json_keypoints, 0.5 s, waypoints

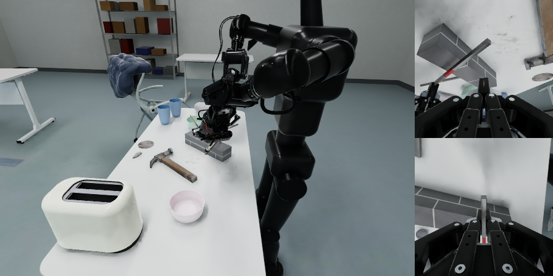R 293 -52 91, 13 35 -93, -94 34 0, 8. L 366 117 139, 23 -57 -79, 93 38 0, 3. Camera 283 904 572, 8 -87 -48, -100 -10 0
{"right": {"points": [277.9, -93.4, 202.5, 306.2, -56.4, 91.0, 279.9, -46.8, 91.0]}, "left": {"points": [338.0, 185.3, 233.4, 376.1, 121.4, 138.6, 355.1, 112.9, 138.6]}}

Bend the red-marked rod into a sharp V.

{"right": {"points": [295.9, -96.1, 203.9, 334.7, -75.9, 91.7, 321.8, -60.6, 91.8]}, "left": {"points": [338.0, 185.3, 233.4, 374.8, 120.9, 138.6, 356.3, 113.4, 138.6]}}
